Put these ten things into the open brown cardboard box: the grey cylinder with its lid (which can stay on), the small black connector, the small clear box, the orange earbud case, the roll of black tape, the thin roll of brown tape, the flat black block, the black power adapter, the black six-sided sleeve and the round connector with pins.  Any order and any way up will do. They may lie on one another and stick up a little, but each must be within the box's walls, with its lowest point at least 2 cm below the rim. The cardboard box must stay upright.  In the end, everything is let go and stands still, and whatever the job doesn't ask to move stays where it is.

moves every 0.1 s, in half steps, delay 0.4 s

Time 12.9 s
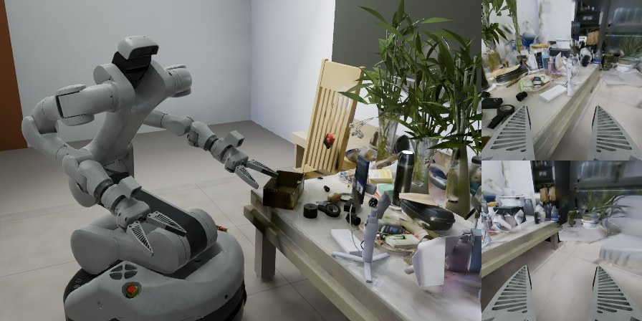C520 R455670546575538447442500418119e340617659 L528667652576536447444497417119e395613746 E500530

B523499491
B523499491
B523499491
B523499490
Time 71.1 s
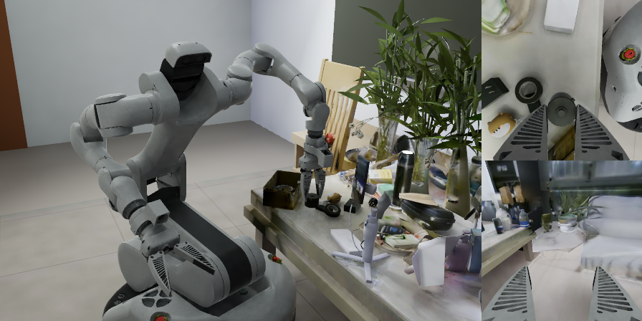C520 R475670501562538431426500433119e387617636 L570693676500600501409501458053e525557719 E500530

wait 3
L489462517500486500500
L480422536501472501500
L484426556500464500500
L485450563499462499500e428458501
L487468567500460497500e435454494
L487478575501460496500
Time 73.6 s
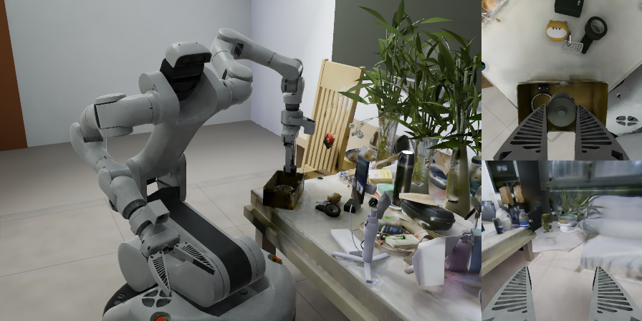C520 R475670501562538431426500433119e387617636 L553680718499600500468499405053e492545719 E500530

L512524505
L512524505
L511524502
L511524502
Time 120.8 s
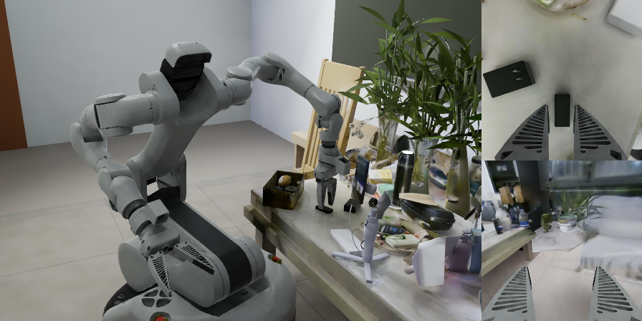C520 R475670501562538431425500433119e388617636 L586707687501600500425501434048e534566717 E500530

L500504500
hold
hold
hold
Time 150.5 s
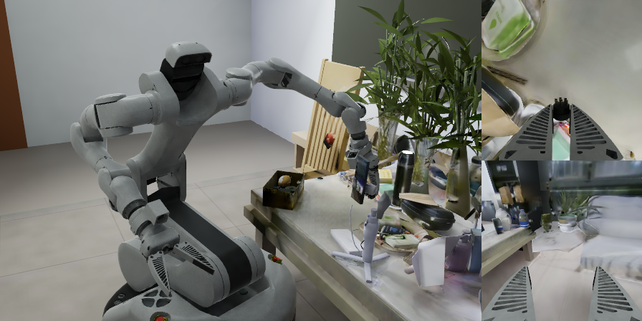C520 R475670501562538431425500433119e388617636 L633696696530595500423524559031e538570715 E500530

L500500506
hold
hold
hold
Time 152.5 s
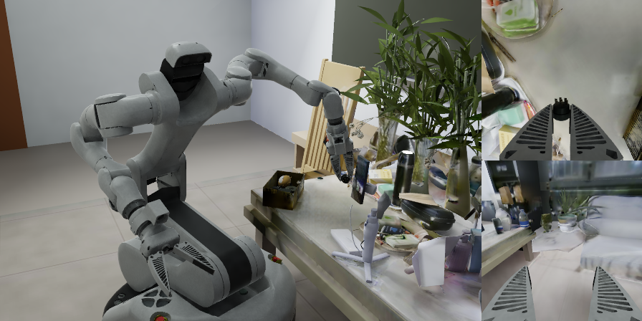C520 R475670501562538431425500433119e388617636 L603683701523597512403522507031e516563723 E500530

L431500507496460502500
L431500504496460502500
L432502503494460500500
L432502503494462500500
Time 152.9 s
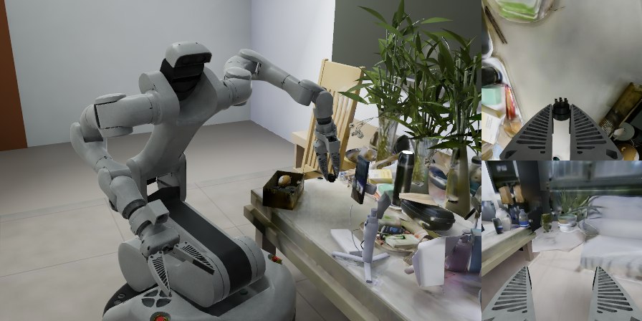C520 R475670501562538431425500433119e388617636 L589682703517597515404520480031e510564725 E500530

L431502501493462502500e469472496
L428502502494460503500
L420498513497456503500e488398475
L400496520499448504500e474410476
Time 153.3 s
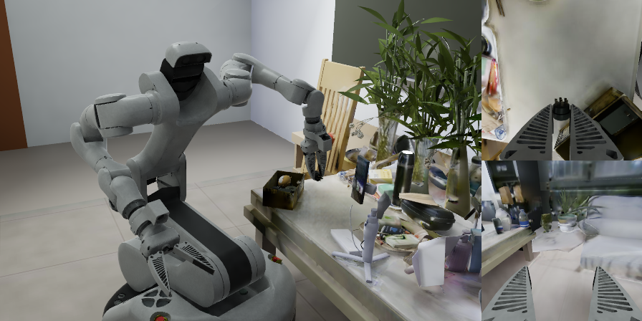C520 R475670501562538431425500433119e388617636 L576682705513598517413519454031e504566726 E500530

L390494519496442504500e458428478
L386492517496438504500e444442478
L390490519497438503500e438442476
L403496517497446500500e441442473
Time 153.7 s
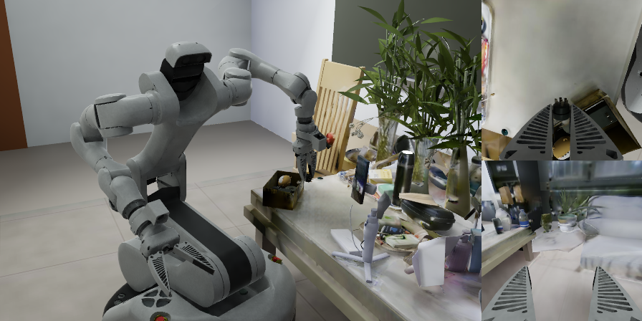C520 R475670501562538431425500433119e388617636 L566684704509598515422516439031e500560725 E500530

L420504516497454500500e448450474
L444516511497466500500
L458528505497474500500
L467538500497480500500
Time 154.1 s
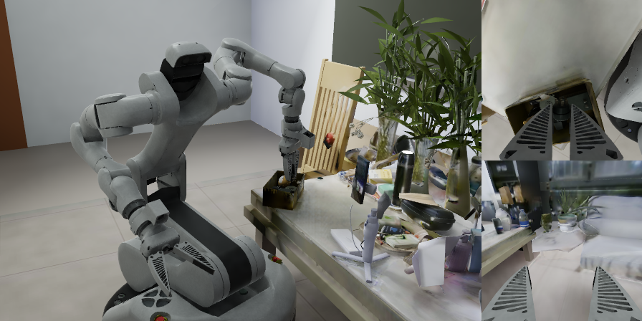C520 R475670501562538431425500433119e388617636 L548683706502599514446513417031e493551721 E500530

L477542498497484497500
L490538496497490497500
L499532499e506518508
L503528497
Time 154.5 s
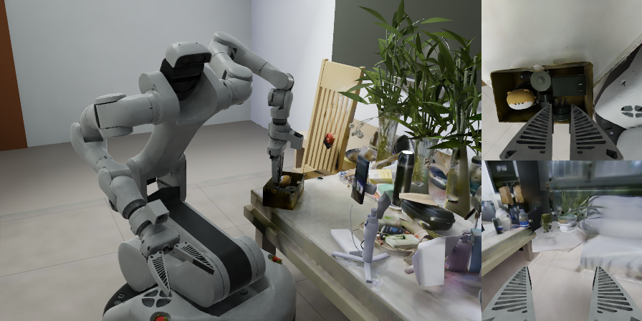C520 R475670501562538431425500433119e388617636 L537689709498599513463512408031e487548719 E500530

L503526497
L504526498
L506526497
L508516497
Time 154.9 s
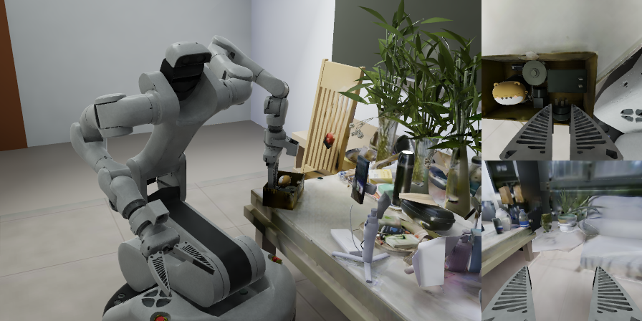C520 R475670501562538431425500433119e388617636 L534695708498599512467510406031e486552721 E500530

L508514497
L508516497
L507516495
L508510497
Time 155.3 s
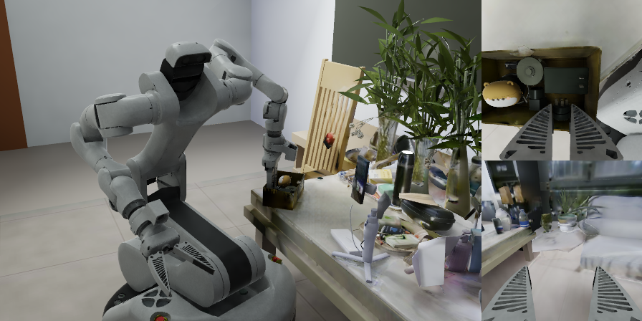C520 R475670501562538431425500433119e388617636 L534700709498599512467511406031e488555722 E500530

L506510497
L504512498500500500500
L503512497e516504504
L503512497
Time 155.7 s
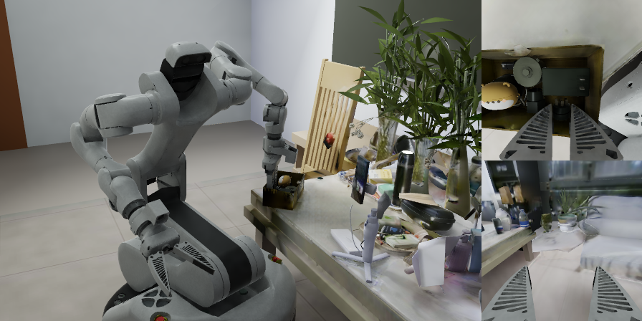C520 R475670501562538431425500433119e388617636 L534702709498599512467511406031e488557723 E500530

L501508499
L501504499
L503502497
L503502497
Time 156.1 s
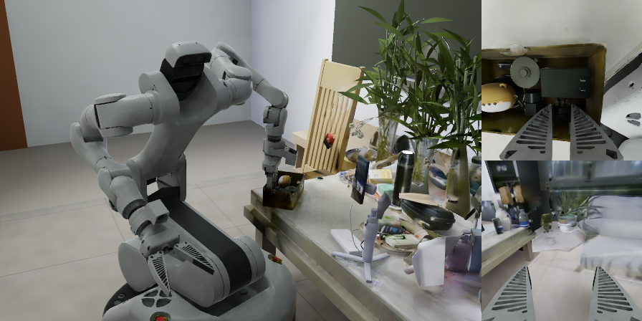C520 R475670501562538431425500433119e388617636 L534704709497599512467511406031e490558724 E500530

L506502497
L506502497
hold
hold
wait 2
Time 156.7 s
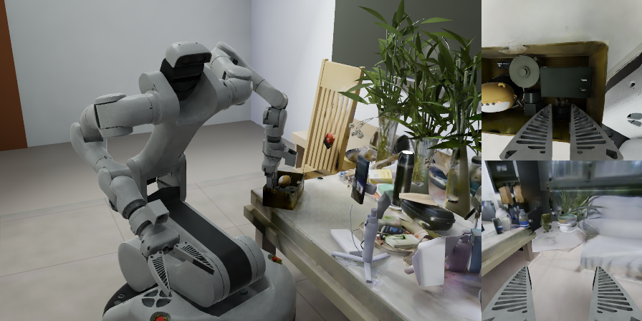C520 R475670501562538431425500433119e388617636 L534705709498599512467511406031e490558724 E500530

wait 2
L499498499500498500514
L499496499500498500512
L493480502500500503508
L487464505502500504500
L479440505502500507500
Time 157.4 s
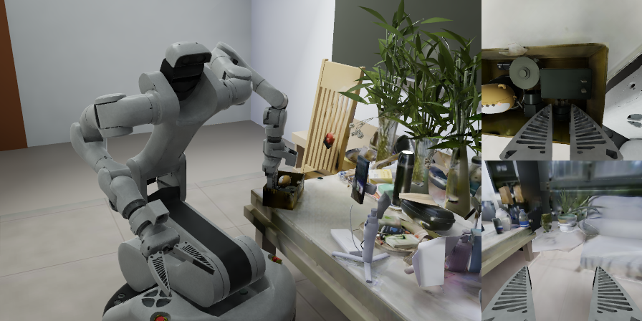C520 R475670501562538431425500433119e388617636 L534705709498599512467511406035e490558724 E500530

L480420506
L482412508
L482412508
L493412505501500501500
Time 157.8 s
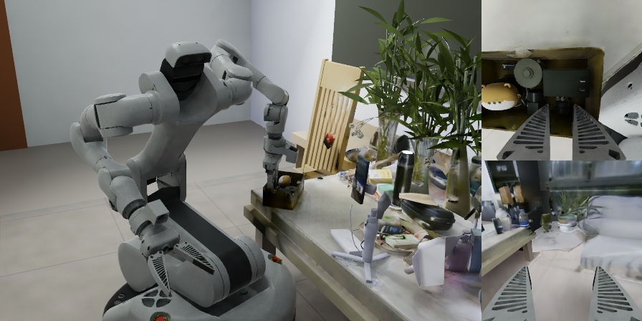C520 R475670501562538431425500433119e388617636 L534698708497599512467510406042e488552721 E500530

L501412501501500499500
L497448500e466478475
L489484503e483498492
L493498502
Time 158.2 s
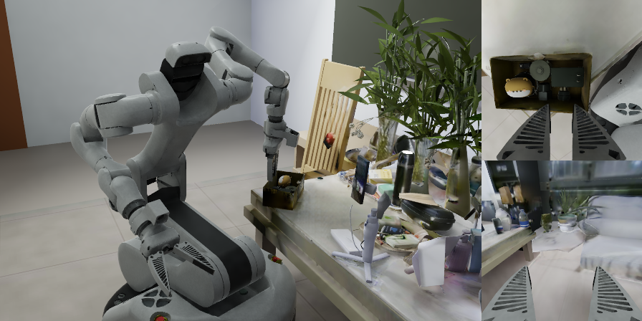C520 R475670501562538431425500433119e388617636 L534680709497599512467510406042e483541715 E500530

L496498502
L496498502
L496498502
hold
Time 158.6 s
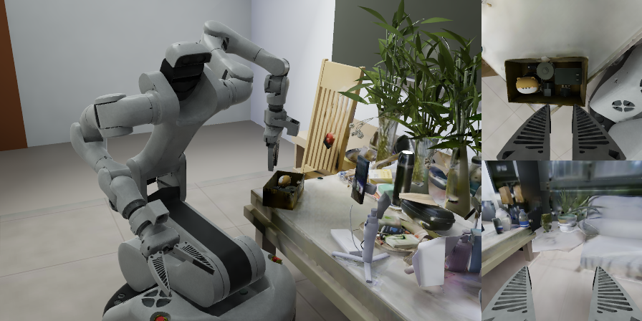C520 R475670501562538431425500433119e388617636 L534674709497599512467511406042e479537711 E500530

hold
hold
hold
hold
hold
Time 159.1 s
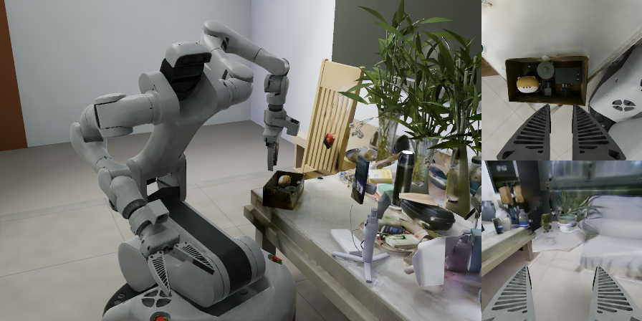C520 R475670501562538431425500433119e388617636 L534674709497599513467511406042e479537711 E500530

hold
hold
hold
hold
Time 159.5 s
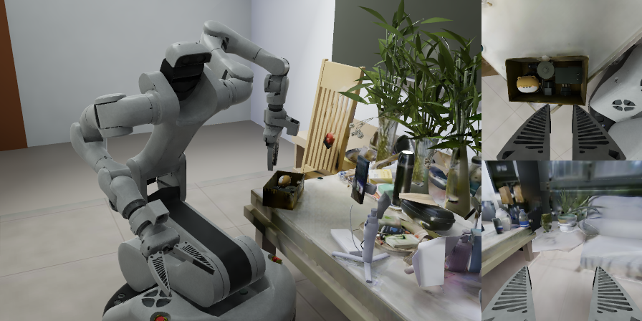C520 R475670501562538431425500433119e388617636 L534674709497599513467511406042e479537711 E500530

hold
hold
hold
hold
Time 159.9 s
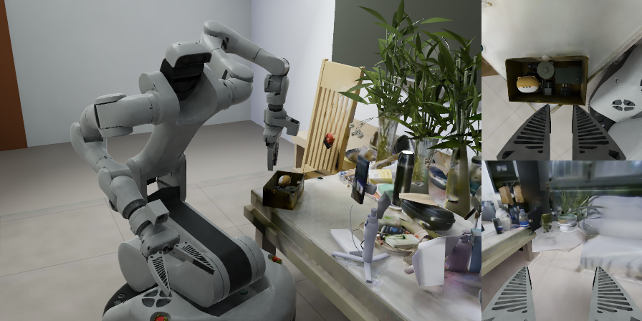C520 R475670501562538431425500433119e388617636 L534674709497599513467511406042e479537711 E500530

done
